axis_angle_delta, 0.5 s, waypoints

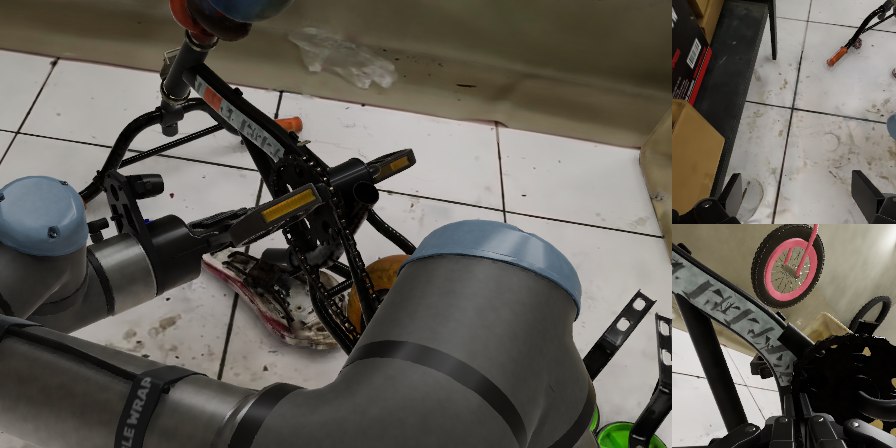R 613 -102 241, 50 -87 -5, -61 -39 69, 8. L 381 382 424, 48 -3 -88, -3 -100 1, 87. Camera 4 -4 907, 65 -19 -74, -13 -98 14

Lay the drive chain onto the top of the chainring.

right position: 0.0 0.0 0.1; rotation: -0.57 -0.81 0.10 0.1; gripper: 4.0
